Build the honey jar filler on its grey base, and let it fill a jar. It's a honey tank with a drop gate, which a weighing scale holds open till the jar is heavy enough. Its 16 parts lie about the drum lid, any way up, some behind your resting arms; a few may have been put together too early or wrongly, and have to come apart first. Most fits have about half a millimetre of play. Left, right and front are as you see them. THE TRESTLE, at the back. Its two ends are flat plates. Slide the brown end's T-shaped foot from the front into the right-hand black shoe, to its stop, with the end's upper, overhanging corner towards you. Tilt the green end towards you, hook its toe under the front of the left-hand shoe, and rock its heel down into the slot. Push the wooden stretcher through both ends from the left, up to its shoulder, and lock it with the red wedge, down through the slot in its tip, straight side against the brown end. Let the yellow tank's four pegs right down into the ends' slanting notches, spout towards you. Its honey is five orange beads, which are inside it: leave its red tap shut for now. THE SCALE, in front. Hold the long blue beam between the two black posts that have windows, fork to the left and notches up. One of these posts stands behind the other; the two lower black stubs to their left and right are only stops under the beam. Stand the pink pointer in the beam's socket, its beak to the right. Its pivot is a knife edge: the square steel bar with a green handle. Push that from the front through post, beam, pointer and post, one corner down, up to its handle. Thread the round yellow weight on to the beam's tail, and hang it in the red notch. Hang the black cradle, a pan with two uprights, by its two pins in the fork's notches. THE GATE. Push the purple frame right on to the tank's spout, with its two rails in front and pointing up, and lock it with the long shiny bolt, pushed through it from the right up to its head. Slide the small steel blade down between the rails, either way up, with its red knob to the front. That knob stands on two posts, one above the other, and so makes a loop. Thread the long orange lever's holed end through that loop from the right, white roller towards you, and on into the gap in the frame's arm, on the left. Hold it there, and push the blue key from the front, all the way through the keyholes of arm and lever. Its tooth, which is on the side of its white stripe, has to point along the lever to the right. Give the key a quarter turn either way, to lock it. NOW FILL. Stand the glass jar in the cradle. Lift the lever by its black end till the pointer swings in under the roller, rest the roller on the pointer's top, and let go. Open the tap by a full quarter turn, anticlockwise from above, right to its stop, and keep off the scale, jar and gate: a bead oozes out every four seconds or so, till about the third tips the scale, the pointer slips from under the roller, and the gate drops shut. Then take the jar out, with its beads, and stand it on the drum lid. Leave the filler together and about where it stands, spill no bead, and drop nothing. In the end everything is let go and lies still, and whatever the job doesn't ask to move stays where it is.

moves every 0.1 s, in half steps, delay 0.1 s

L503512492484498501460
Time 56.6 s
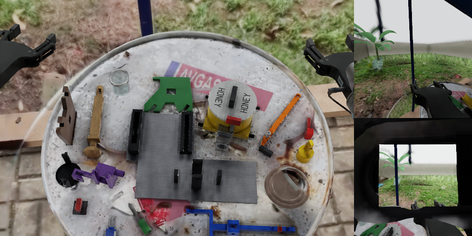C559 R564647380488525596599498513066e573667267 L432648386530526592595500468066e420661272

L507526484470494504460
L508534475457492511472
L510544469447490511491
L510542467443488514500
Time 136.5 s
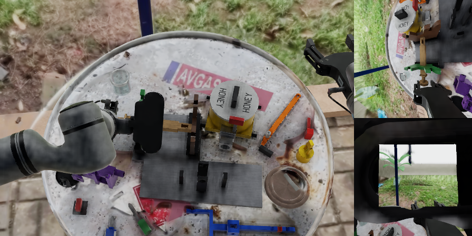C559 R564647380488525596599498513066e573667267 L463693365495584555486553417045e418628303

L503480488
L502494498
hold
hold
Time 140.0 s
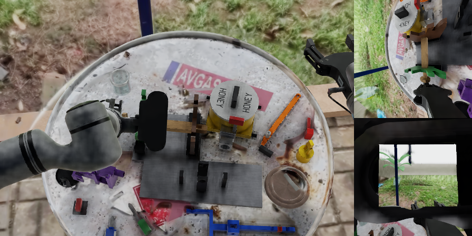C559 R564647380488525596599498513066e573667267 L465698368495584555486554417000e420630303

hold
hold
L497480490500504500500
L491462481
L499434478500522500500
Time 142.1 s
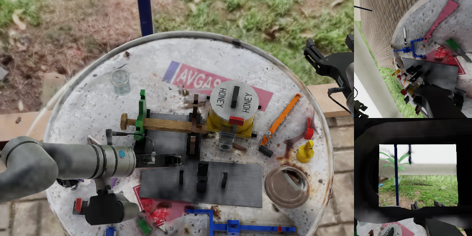C559 R564647380488525596599498513066e573667267 L501698344569565531428565523000e404640284

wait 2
L510508505
L519516511
L523520511
L521518511
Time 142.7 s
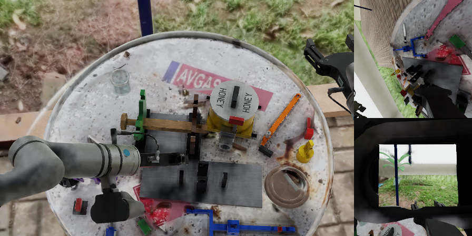C559 R564647380488525596599498513066e573667267 L503700346569565531428566523000e405641285

L519514509
L514512507
L508508503
L504504506
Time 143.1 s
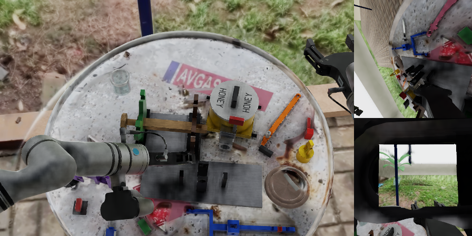C559 R564647380488525596599498513066e573667267 L506703348569565531428566523000e409643287

L503502512
L505502514
L505502514
L502500508
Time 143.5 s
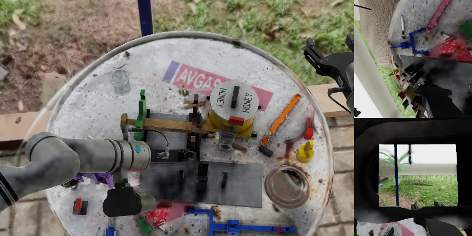C559 R564647380488525596599498513066e573667267 L507704350569565531428565523000e410643288

hold
hold
hold
hold
R500514492488492503460 L489488491
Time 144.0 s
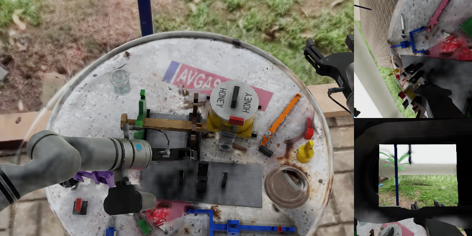C559 R564647380488525596599498513066e576666268 L507704350569565531428566523000e410643288

R501528484474486508460 L479480479
R506538476460482506468 L464478476
R504546468452480505487e594432554 L459476481
R508550463446488499500e576420563 L473486490
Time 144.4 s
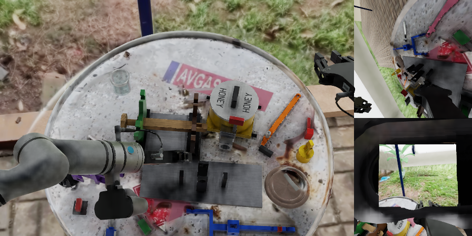C559 R564656374474549583596510524022e585658276 L502698346570564531429566524000e406641286

R512556461439494494500 L488500497
R505556460439504490500 L498504496
R507556457441514486500 L498502496
R507558459447526483500 L498502496
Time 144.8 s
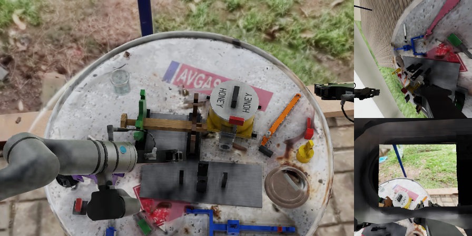C559 R566670365480582554598515515022e591644289 L501698346570565532428566523000e404640284

R509560459451536481500 L498504496
R504562466461534482500
R500562474469534484500e466482526
R501560490481522491500e483496509
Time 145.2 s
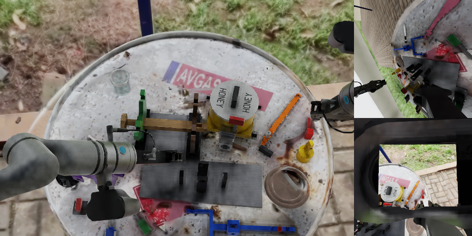C559 R568684357502596528599502483022e585637297 L501698346569565531428566523000e404640284

R500552506494508496500
R502532504
R500512498
hold
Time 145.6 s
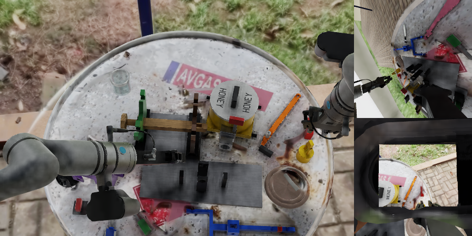C559 R568690358505597525598500480022e583638298 L501698346569565531428566523000e404640284

hold
R503512512
R505524522
R506538536
R507548546
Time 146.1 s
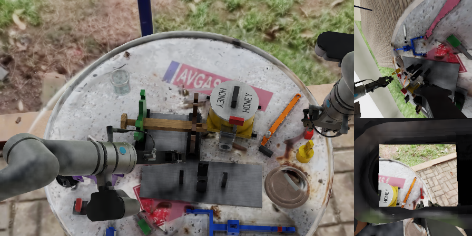C559 R569695362505597525598500480022e582638298 L501698346569565531428566523000e404640284

R507554542
R504556538
R501548524
R499538514
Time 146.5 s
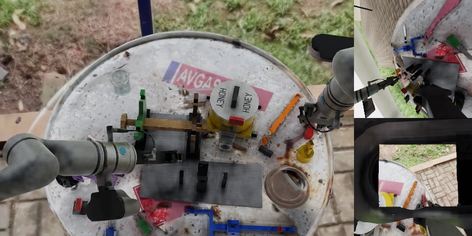C559 R571706370505597525598500480022e579638299 L501698346569565531428566523000e404640284

R498520506
R498506502
hold
hold
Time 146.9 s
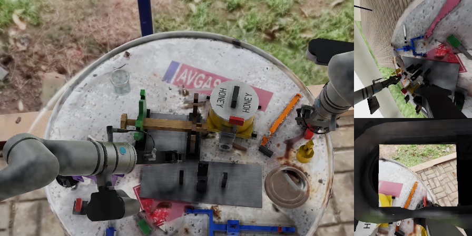C559 R571709371505597525598501480022e578638299 L501698346569565531428566523000e404640284

R498500500500498500478
R498500500500498500478
R498500500500500500489
R498500500500500500495
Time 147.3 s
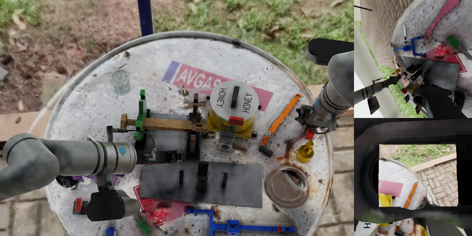C559 R571709371505597525598500480005e578638300 L501698346569565531428566523000e403639284

R498500500500500500495
R500500500500500500495
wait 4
R496476498498504502495 L504468498500494500539
R492452495498506504495 L506436496498486498539
R469440488495524514495 L508400496502482498530
R448444477492542525495 L506384494500476500510
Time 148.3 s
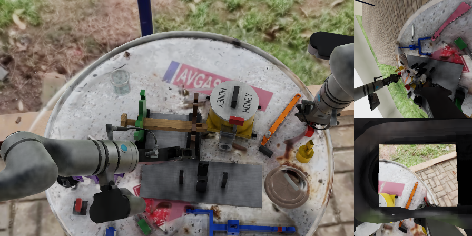C559 R568702369502597522595505471005e577635301 L502686344567565536428568513037e403635286

R426446469486552533495 L510376493502476500500
R418450463482558537495 L510378495502478500500
R413450461478560535495 L508400496502482500500
R411452459474560534495 L508418496504486500500
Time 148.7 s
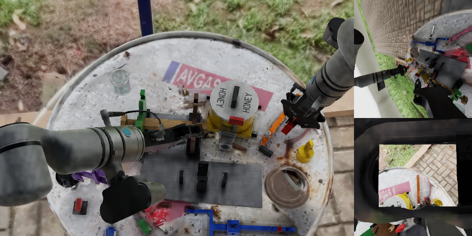C559 R554692363487598514574519436005e574631304 L504665342562564546428569500038e403627292

R409452460470558532495 L504456496502494500500
R411452457468558530495 L504484500
R411452459466558528495
R413452459462556526495
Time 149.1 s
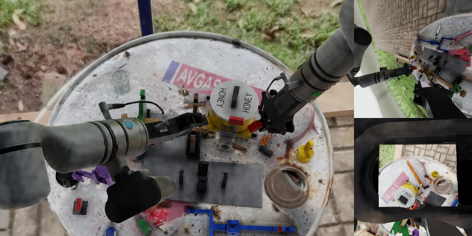C559 R536682354468595503531513406005e568627306 L505657342560563549428570497038e405621296

R417456461461552522495
R422458463463546520495
R436466468469536516495
R450474475475526512495
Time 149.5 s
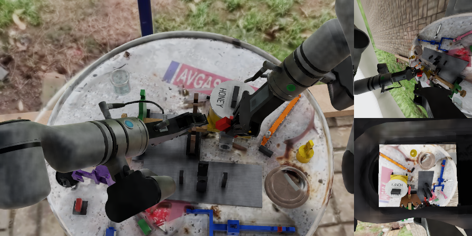C559 R518672346451587492489485402005e562625307 L505657342560564549428569497038e405621296

R475486486486512505495
R492496495e508498500
Re510500499
hold
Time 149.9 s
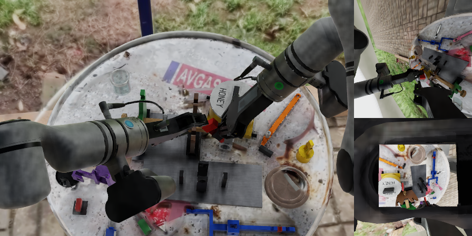C559 R514671344449585489485479403005e560624307 L505657342560564549428569497038e405621296

hold
hold
hold
hold
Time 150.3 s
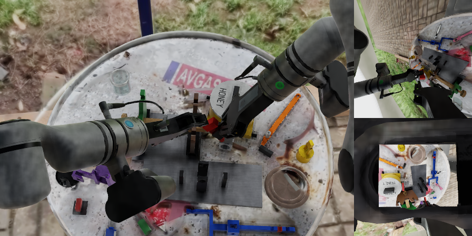C559 R514671344449585490484479404005e561624307 L505657342560564549428569497038e406622297

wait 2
L506508506
L515514513
L525522518500498498500
L531526522
L529524518
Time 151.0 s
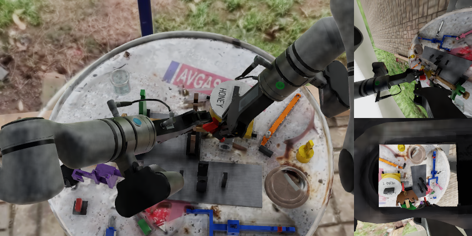C559 R514671344449585490484479404005e561624307 L508661346559564550428569496038e409624298

L525518514
L514510505
L506502500
hold
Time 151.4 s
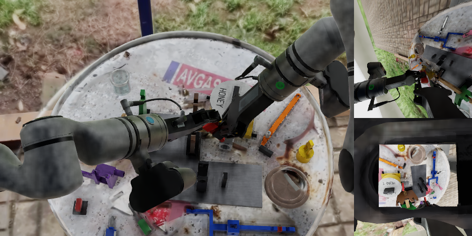C559 R514671344449585490484479404005e561624307 L511664348559563550428570496038e412627299

hold
L502500500500502500462
L502500500500502500462
L500500500498500500475
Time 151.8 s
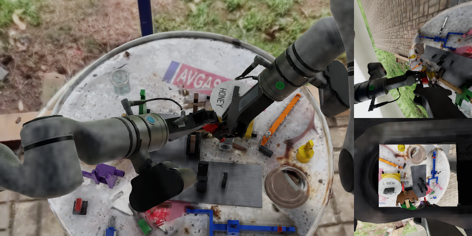C559 R514671344449585490484479404005e561624307 L511664348560563549428570497024e412627300

L500500500500500500477
L500500500500500500477
L500500500500500500477
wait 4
R500500500500500500514
R500500500500500500510
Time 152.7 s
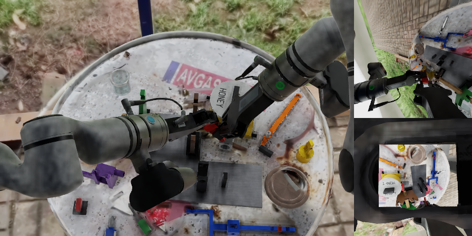C559 R514671344449585490484479404007e561624307 L511664348560563549428570497024e412627300

R500500500500500500507
hold
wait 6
R516478503
R532456506
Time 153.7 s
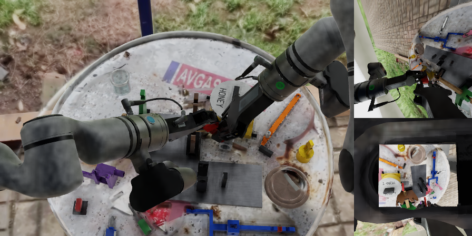C559 R516670344449585489484478404014e562623308 L511664348560563549428570497024e412627300

R553450507
R568456504
R572474502 L501508512509498513490
R568488502 L503514522516498527490
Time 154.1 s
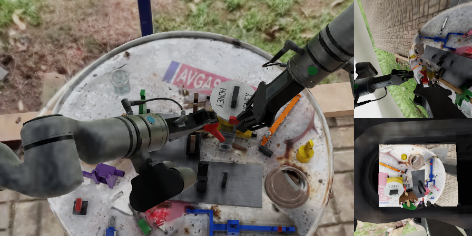C559 R526662345449585489485479403014e567617309 L511664348558564550427568497024e414626301

R538496500 L512516531523502543490
R512498499e524500497 L513518541527500554490
Re518502497 L517518545528502562490
L519520545524504565490
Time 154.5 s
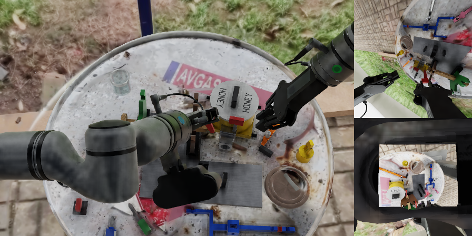C559 R533661345449585489484478404014e573615308 L511670357529572563406534505024e434618311

L516526539513504555490
L514534529503504546490
L503542518492502529490
L500546506483502513490
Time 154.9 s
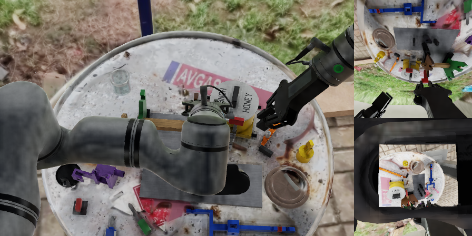C559 R533661345449585490484479404014e574615308 L512677365506576565400501508024e454613313

L496528502488500503490
Re512500497 L502508498
Re512500497
hold
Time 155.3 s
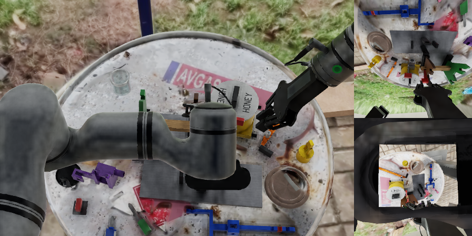C559 R533661345449585489484479404014e574615308 L512681365504579562400499508024e456614313

hold
hold
hold
hold
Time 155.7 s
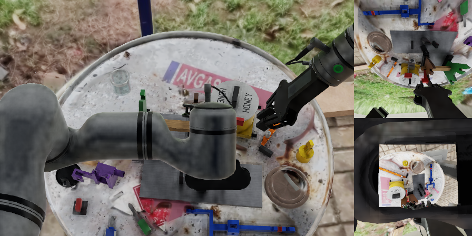C559 R533661345449585489485479404014e575615308 L512681365505579561400499508024e456614313

hold
hold
L498502500
L496506500
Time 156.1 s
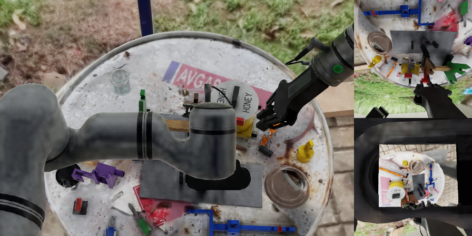C559 R533661345449585489484479404014e575615308 L512681365505579561400500508024e456614313

L494506502
L494506504
L496506504
L496506502
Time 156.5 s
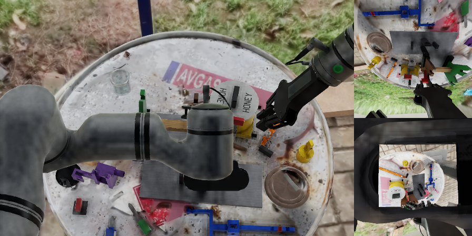C559 R533661345449585489484479404014e575615308 L511682365505579561400500508024e455614313

L498504504
L498504504
L498504504
L498502506
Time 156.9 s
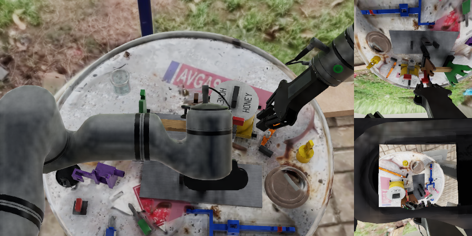C559 R533661345449585489484479404014e575615308 L511683366505579561400500508024e455615313

L498502500508498501490
L498502494514498501490
L500504494514502501490
L498504496510502501490
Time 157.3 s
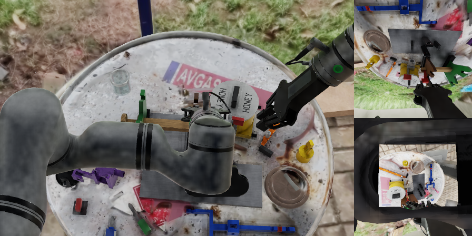C559 R533661345449585489484479404014e575615308 L511683365505575566400500507024e455616313

L498506496508500501490
L498506496508500500490
L498506496
L496506498
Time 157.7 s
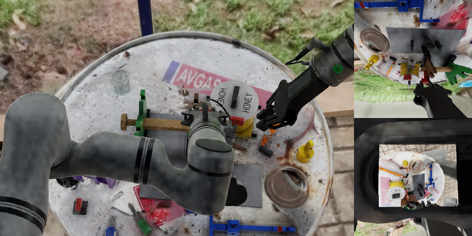C559 R533661345449585489484479404014e575615308 L511683365505571571400500508024e455618313

L498506498
hold
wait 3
L500504500
L498510500502500500490
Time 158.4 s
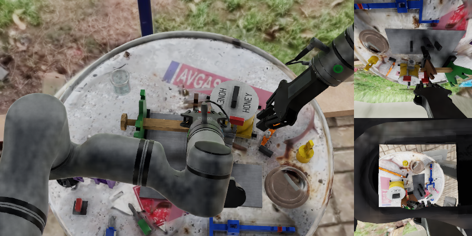C559 R533661345449585489484479404014e575615308 L511684364505571571400500508024e455619313

L498512502
L498512502504500500490
L500506502
hold
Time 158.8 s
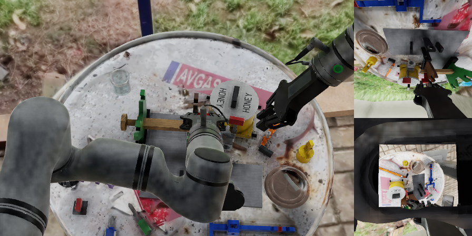C559 R533661345449585489484479404014e575615308 L511686364505569572400500508024e455620312

hold
hold
L500498500500500500514
L500498500500500500511
L500500500500500500509
